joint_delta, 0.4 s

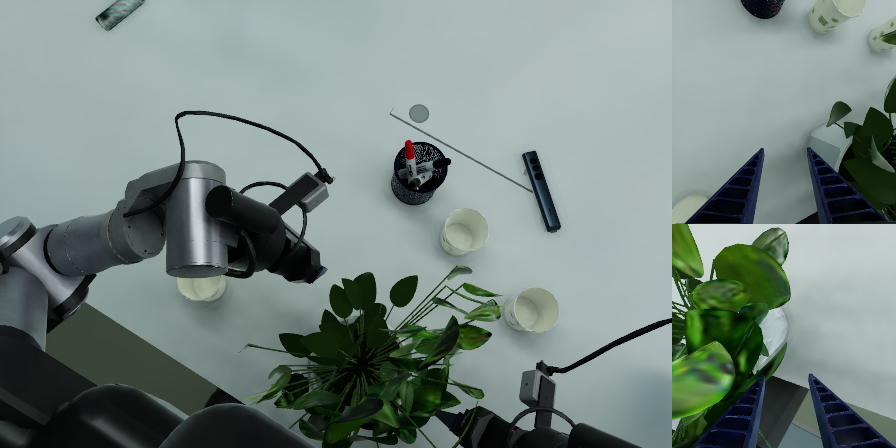R joints -2 -78 11 -132 -93 65 -54, 213 -195 166, 3 51 -86, 0 -86 -51, 45. L joints -23 39 -20 -132 51 94 45, 309 97 159, 25 -38 -89, -20 -92 34, 45. Camera 199 -11 1032, 20 12 -97, 52 -86 0

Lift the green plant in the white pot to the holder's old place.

R580504451518455460418499 L583554525414544472429499
